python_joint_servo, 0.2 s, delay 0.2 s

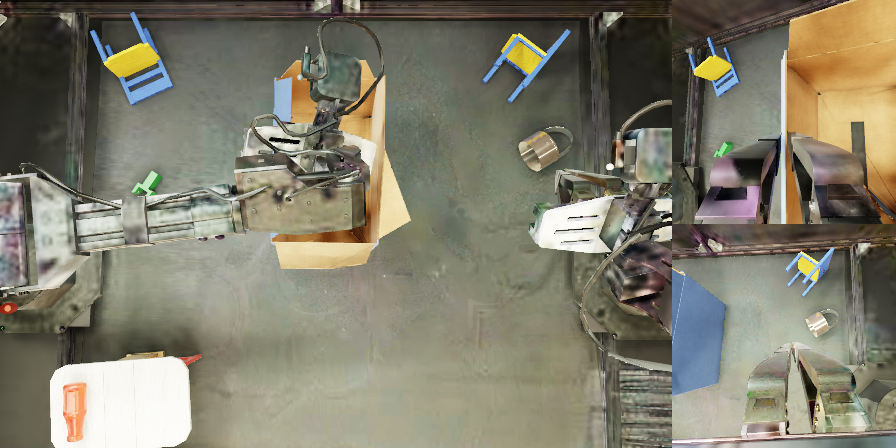R joints 11 -36 40 -42 87 101, 107 -267 245, 66 12 -74, 8 -99 -9, 0. L joints 7 27 -22 34 102 -74, 169 64 198, 52 36 -78, 0 -91 -42, 3. Camera -11 -10 848, 10 1 -99, 1 -100 -1
right.servo_j([0.185, -0.621, 0.691, -0.733, 1.512, 1.768])
right.gripper.move(0.000)
left.servo_j([0.124, 0.465, -0.385, 0.594, 1.787, -1.284])
left.gripper.move(0.003)

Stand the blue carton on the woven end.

left.servo_j([0.152, 0.188, -0.040, 0.536, 1.424, -1.458])
left.gripper.move(0.000)
